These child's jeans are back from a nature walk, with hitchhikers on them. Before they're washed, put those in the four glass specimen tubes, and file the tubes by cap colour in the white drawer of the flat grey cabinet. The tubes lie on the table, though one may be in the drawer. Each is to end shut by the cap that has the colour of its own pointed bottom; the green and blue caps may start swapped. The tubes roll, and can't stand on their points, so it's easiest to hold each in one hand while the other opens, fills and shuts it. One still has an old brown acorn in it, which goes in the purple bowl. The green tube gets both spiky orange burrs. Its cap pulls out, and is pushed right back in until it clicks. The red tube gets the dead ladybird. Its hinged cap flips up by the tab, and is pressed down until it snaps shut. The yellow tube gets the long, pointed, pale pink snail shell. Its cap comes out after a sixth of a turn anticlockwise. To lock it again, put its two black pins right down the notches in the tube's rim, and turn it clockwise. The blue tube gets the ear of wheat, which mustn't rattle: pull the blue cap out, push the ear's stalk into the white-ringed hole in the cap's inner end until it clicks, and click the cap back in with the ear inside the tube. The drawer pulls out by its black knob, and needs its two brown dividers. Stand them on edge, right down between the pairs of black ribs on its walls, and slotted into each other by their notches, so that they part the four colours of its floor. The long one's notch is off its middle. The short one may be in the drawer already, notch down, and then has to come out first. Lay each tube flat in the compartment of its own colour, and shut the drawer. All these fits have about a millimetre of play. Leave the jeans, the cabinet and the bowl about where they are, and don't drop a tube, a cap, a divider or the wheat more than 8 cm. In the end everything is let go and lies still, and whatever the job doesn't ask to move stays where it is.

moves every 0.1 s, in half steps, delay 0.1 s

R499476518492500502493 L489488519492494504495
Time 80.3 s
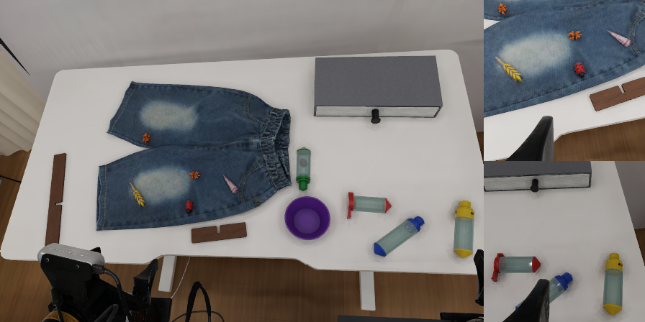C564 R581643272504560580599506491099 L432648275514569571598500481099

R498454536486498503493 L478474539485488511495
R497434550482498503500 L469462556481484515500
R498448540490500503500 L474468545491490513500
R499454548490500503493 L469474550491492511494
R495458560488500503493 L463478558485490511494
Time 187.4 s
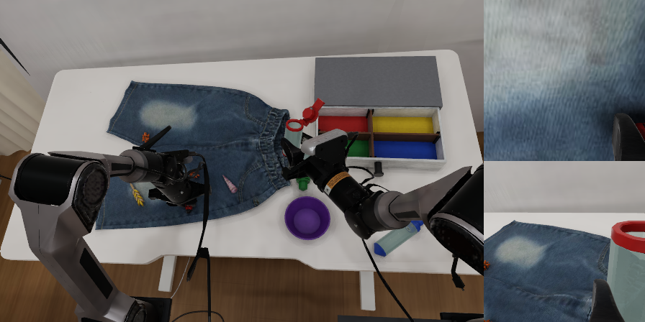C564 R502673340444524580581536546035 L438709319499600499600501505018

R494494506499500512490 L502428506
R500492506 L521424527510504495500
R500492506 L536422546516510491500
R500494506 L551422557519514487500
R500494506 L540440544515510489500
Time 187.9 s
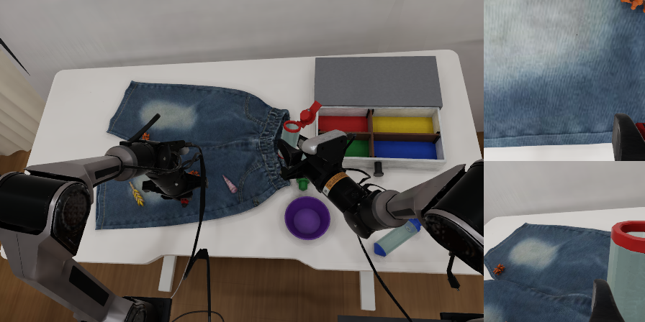C564 R502672341443522579579539546035 L442697323502600503600498500018

R500494506 L548444540513512487500
R502496504 L558440541515516485500
L571430548519522481500
L556440539517516485500
L560440535517518483500
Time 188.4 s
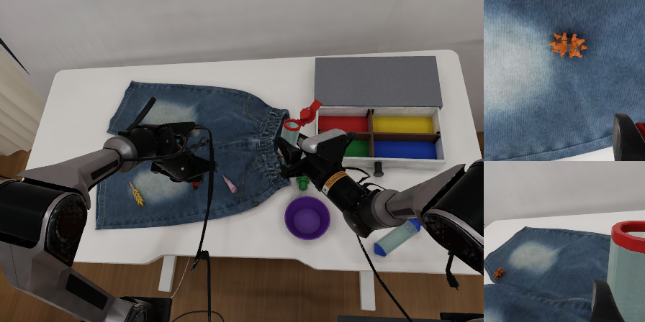C564 R502672341443521580580539546035 L450690329511599509599490490018

L566438533517520481500
L574432536519524479500
L580426536521524477500
L582424534523526477500
L578428530521524477500
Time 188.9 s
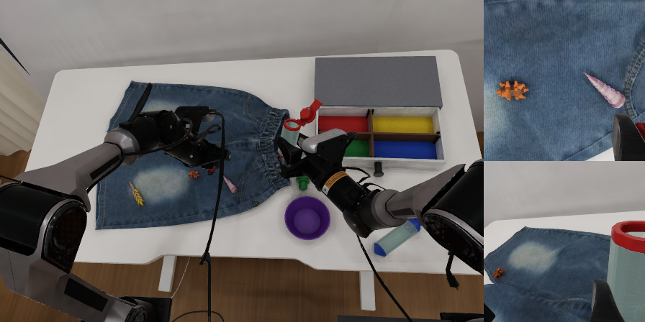C564 R502672341444521580580539546035 L462682335524596514595480475018

L577428526523524477500
L581424526525526475500
L575428522523522477500
L577426522525524477500
L579422522527524477500
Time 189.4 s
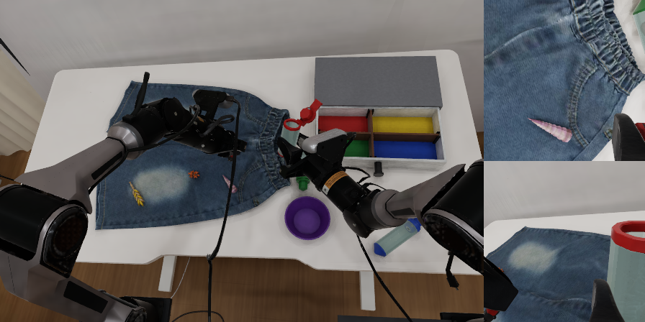C564 R502672341444521580580539546035 L475673338539590518586471458018

L571428520525522479500
L573424522527522477500
L577422524531522474500
L569430520527518479500
L573430524531518478500
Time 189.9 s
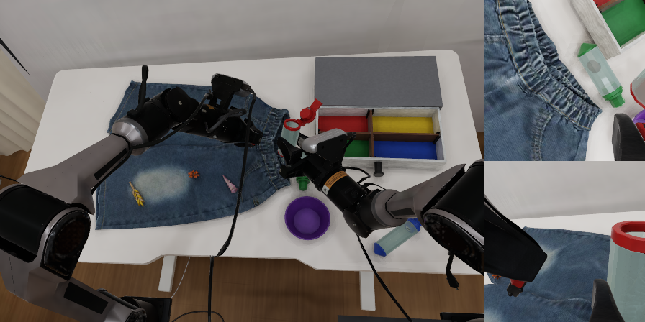C564 R502672341444521580580539546035 L489663341556580523572467440018

L575428526533518476500
L565436525531516478500
L561438525531514480500
L557444525531510482500
L555446525529510482500
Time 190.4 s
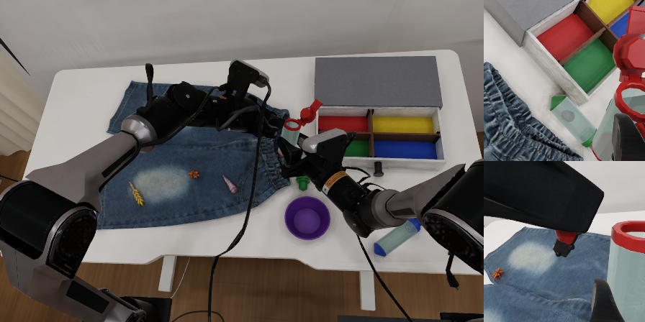C564 R502672341444521580580539546035 L499657344566570528562470428018

L547450524525506485500
L537462522523504487500
L531474518522502491500
L527480517520500491500
L525484513518500493500
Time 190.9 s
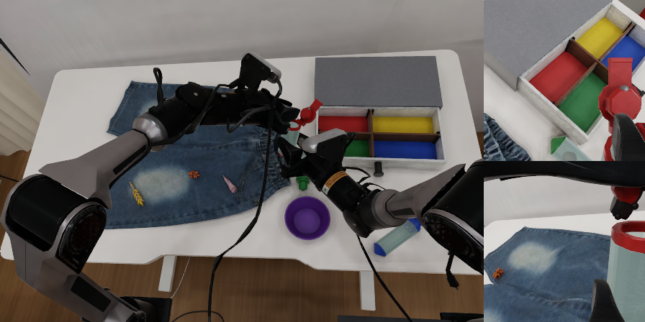C564 R502672341444521580580539546035 L506655348571562533557476422018

L516490505512500495500
L510492499508500496500
L506494498506500496500
L506492498506500496500
L506488500506498496500
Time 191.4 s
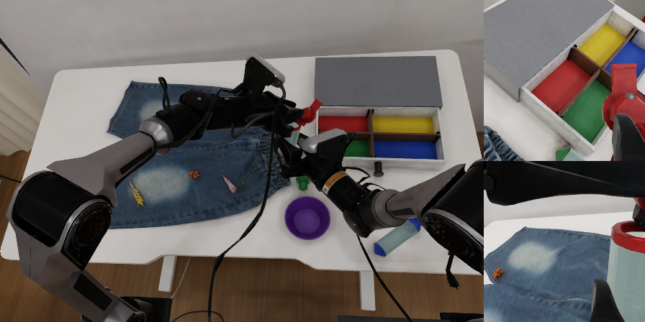C564 R502672341444521580580539546035 L507657348572560535556478420018

L506482502504498496500
L506480502
L506480500
L506480500
L506480500
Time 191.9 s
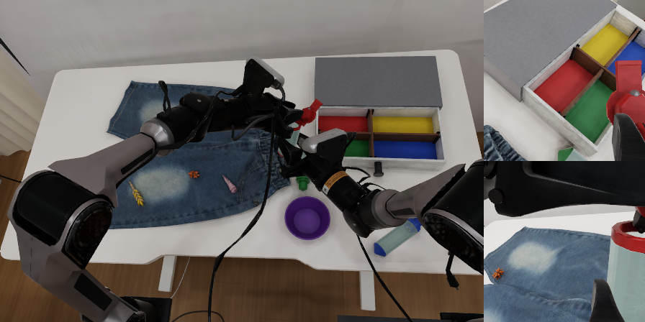C564 R502672341444521580580539546035 L507658348572559536557478421018

L504482500
L502484502
L502488502
L502492502
L502496502
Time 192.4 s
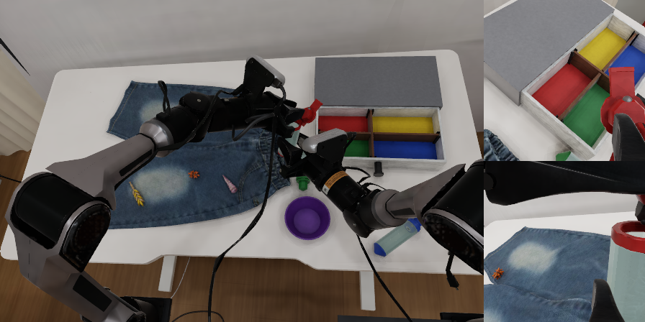C564 R502672341444521580580539546035 L508656348573558537557479421018

L500496502
hold
hold
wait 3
L498508496
L496514494
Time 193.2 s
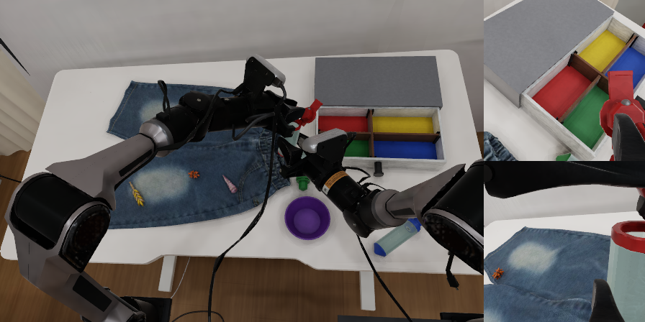C564 R502672341444521580580539546035 L508655348573558537557479421018

L493518490
L491524488
L489524487500502500500
L489524489
L489522491
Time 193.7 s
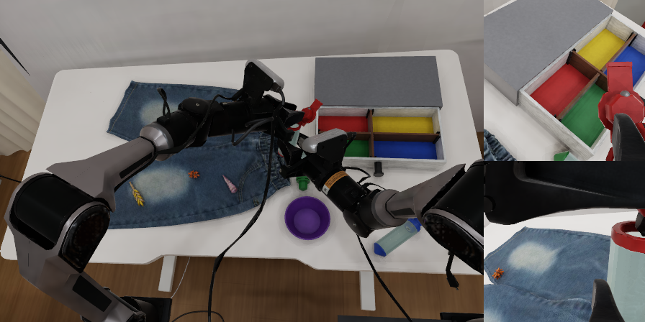C564 R502672341444521580580539546035 L507658347573557537557478421018

L493516490
L496514492
L496512492
L496510494
L496510494
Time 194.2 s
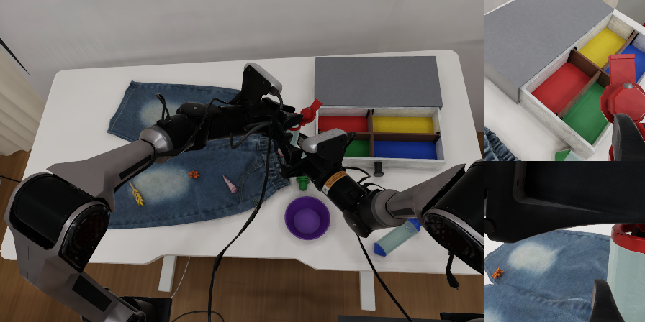C564 R502672341444521580580539546035 L507659346574556538557479421018

L496510494
L496510494
L498506494
L500504496
hold
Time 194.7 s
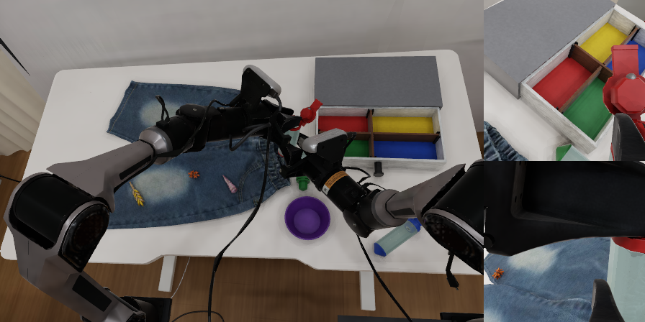C564 R502672341444521580580539546035 L506660346573557537557479421018

hold
hold
hold
hold
L500500500500500500514
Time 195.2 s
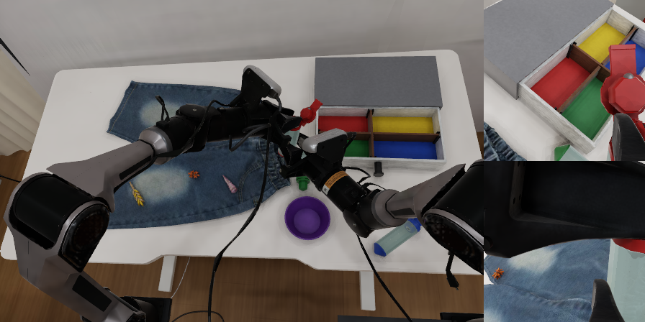C564 R502672341444521580580539546035 L506660346573557537557478420021

L500500500500500500512
L500500500500500500507
hold
hold
hold
